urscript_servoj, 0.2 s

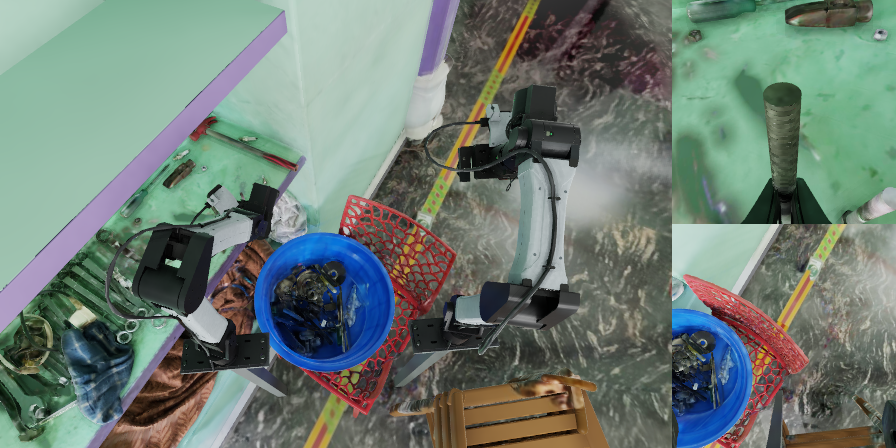R joints -14 76 98 -84 -7 -11, 269 -326 306, 48 0 -88, -2 -100 -2, 98. L joints -22 93 44 -17 -55 -58, 338 294 76, 52 68 -52, 77 -63 -5, 9. Camera -194 15 946, 49 -3 -87, -8 -100 -1
servoj([-0.2399, 1.3232, 1.7156, -1.4732, -0.1142, -0.1833]) # right
rq_move(0) # right
servoj([-0.3800, 1.6259, 0.7661, -0.2938, -0.9669, -1.0148]) # left
rq_move(232) # left

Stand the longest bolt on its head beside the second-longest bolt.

servoj([-0.4355, 1.6378, 0.6388, -0.0829, -1.1160, -0.9820]) # left
rq_move(255) # left
